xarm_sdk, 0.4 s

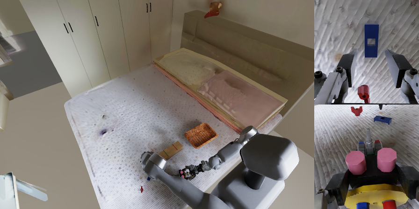R 341 51 78, 37 78 -50, 91 -43 1, 64. L 512 263 64, -1 0 -100, -87 -50 1, 40. Camera 41 520 1495, 56 -40 -73, -58 -81 0
right.set_servo_cartesian([340.8, 51.1, 77.9, 178.7, -60.2, 66.0])
right.set_gripper_position(617)
left.set_servo_cartesian([511.7, 262.9, 64.5, 179.5, 0.4, -60.3])
left.set_gripper_position(386)

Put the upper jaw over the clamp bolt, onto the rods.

right.set_servo_cartesian([340.3, 49.6, 78.1, 179.0, -59.7, 65.6])
right.set_gripper_position(423)
left.set_servo_cartesian([511.6, 262.7, 57.0, 179.4, 0.3, -60.3])
